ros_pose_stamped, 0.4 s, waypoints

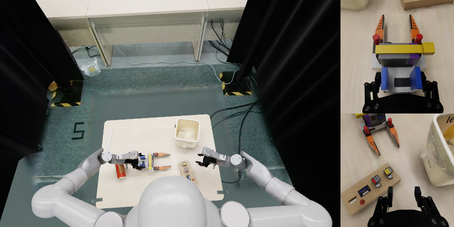R 329 -183 143, 30 70 -65, 92 -39 -1, 40. L 351 176 65, 2 -77 -64, -100 -3 0, 68. Camera 48 -8 1299, 46 -1 -89, -6 -100 -2
right_pose: {position: {x: 0.3290, y: -0.1830, z: 0.1430}, orientation: {x: -0.759, y: -0.499, z: -0.347, w: 0.232}}
right_gripper: {position: 0.0397}
left_pose: {position: {x: 0.3514, y: 0.1756, z: 0.0652}, orientation: {x: 0.651, y: -0.630, z: 0.303, w: 0.296}}
left_gripper: {position: 0.0683}

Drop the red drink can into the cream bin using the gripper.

right_pose: {position: {x: 0.3280, y: -0.1845, z: 0.1410}, orientation: {x: -0.761, y: -0.498, z: -0.345, w: 0.233}}
right_gripper: {position: 0.0401}
left_pose: {position: {x: 0.3515, y: 0.1755, z: 0.0654}, orientation: {x: 0.651, y: -0.630, z: 0.303, w: 0.296}}
left_gripper: {position: 0.0674}
